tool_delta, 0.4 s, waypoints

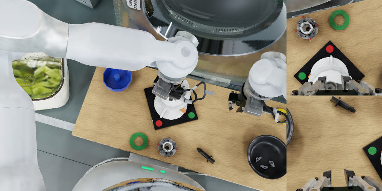R 308 951 271, 0 100 0, -96 0 27, 22. L 75 902 300, 0 100 0, -87 0 49, 25. Camera 1264, 0 95 32, 100 0 0

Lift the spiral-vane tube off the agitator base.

R500500500500500500501 L460527503500500481501
